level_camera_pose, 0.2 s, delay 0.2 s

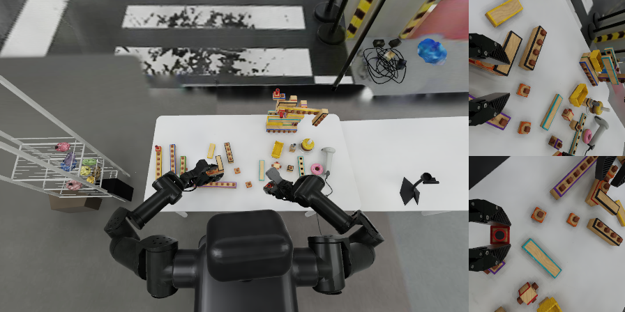R 175 1247 315, -30 89 34, 74 -1 67, 30. L -94 1249 404, 65 63 43, 57 -4 -82, 48. Camera 1337, -1 93 37, 100 1 0
R544812329470589534574499567030 L477812351565563543557496418048

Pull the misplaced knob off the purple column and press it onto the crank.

R559812327477589539586500551000 L479811357556564553571496430050
